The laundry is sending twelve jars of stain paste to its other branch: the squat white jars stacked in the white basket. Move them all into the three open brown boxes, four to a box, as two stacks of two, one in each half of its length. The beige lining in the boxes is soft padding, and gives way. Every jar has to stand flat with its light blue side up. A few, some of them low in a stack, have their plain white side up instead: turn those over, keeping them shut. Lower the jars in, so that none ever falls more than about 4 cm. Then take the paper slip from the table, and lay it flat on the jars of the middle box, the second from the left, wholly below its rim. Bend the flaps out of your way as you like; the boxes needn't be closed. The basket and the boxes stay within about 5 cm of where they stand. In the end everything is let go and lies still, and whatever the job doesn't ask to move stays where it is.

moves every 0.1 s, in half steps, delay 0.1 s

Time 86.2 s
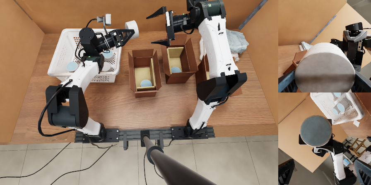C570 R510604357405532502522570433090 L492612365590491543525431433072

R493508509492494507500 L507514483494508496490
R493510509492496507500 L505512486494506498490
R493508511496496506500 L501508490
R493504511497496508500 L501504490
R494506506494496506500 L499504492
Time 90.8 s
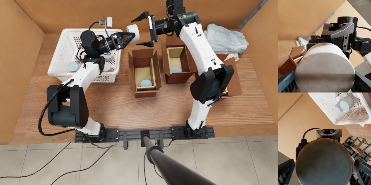C570 R494613362404527497522569431090 L493614363592492539522428434072

R501504510
R501504510
R501504510
R501504510
R501504508
R500502506
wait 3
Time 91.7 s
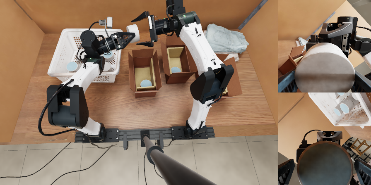C570 R494614363404528498522569431090 L493614363592492539522428434072

R500500502500500500460
R500500502500500500460
R500500502500500500460
R500500502500500500460
R500500502500500500460
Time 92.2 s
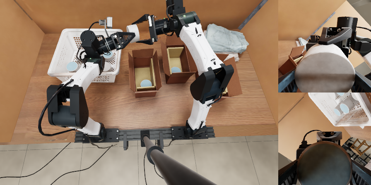C570 R494614363404529499522569431072 L493614363591492540522428434072

hold
hold
L500500500500500500520
L500500500500500500520
L484496503500498500517
R502490496 L466494504
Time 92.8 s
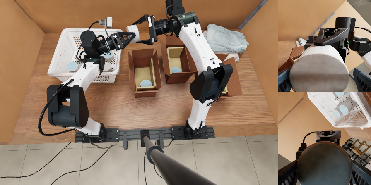C570 R494616364404529499522568430072 L493614363591492540522428434090

R502484494 L453496521496488502500
R501484492 L443498540494478502500
R518480495506498502490 L442502556494470506500
R534478496508498501490 L441498568499464510500
R538478501524496500490 L429502579499456514500
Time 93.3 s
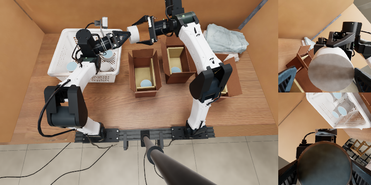C570 R495618364405533500523565428072 L487617367589498545528424441090

R544474505540492501490 L412510592497446518500
R541472509554488500490 L400522593496442522500
R535482514560488496490 L411524580498450528500
R533496516562486492490 L415532570496454532500
R533506520559488488490 L412536564494456534500
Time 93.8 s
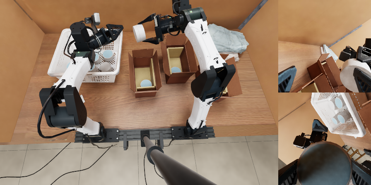C570 R502616366407536504528578444072 L474621378573512567551425457090

R536510524561488486490 L408542555491460537500
R538508523563488486490 L405544547487462541500
R540506521563486484490 L404546535485466543500
R541506519561486484490 L404544527485468545500
R541504519561484482490 L405542517485472547500
